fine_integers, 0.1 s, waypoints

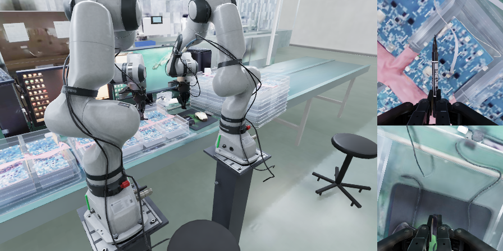R 495 -383 58, -2 5 -100, 34 -94 -5, 10. L 447 -49 94, -2 0 -100, 72 -69 -1, 9. Camera -581 424 647, 69 -54 -48, -62 -79 1
49517,-38298,5756,-30421,-5378,223,1019,44726,-4913,9417,-28772,-12342,198,858

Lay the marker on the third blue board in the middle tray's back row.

49731,-38726,3933,-30739,-5726,112,0,45738,-5343,8192,-28879,-12363,14,1
